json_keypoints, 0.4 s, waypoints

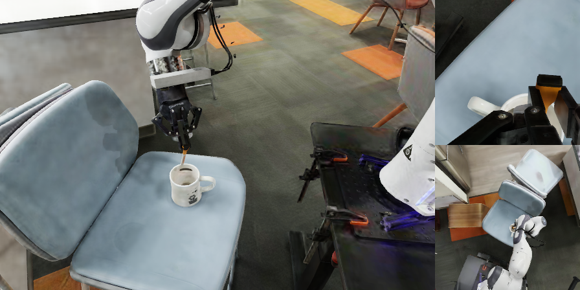R 580 -34 232, -29 51 -81, 86 50 0, 17. Camera 467 521 750, 3 -74 -68, -100 -9 4
{"arm": {"points": [615.6, -95.4, 328.8, 564.3, -43.6, 231.8, 596.2, -25.0, 231.9]}}

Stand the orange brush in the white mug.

{"arm": {"points": [617.0, -104.6, 262.7, 573.0, -48.7, 165.6, 590.3, -38.7, 165.6]}}
